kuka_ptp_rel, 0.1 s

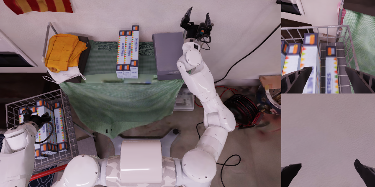R joints -30 -53 50 -89 66 9 -49, 690 -270 379, 95 -25 16, -20 -94 -29, 88. L joints -3 44 7 -123 -90 46 6, 271 531 90, 62 16 -77, 25 -97 1, 58. Camera 18 1 1024, 38 0 -93, 0 -100 0

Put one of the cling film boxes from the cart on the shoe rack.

L: PTP_REL {A1 2.94, A2 0.08, A3 -0.41, A4 1.33, A5 0.44, A6 -2.09, A7 -1.64}
L: GRIP(57.7)
